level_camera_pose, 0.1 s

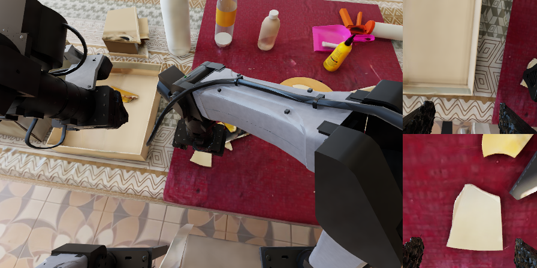R -5 510 209, 0 100 0, 98 0 -22, 74. L -182 366 218, 17 93 32, 99 -16 -5, 53. Camera 552, 0 90 44, 100 0 0
R499627302500600500598500478074 L454592304517593532599484495053

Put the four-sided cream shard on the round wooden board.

R499633303499600499598500478074 L454592304517593532599484495054
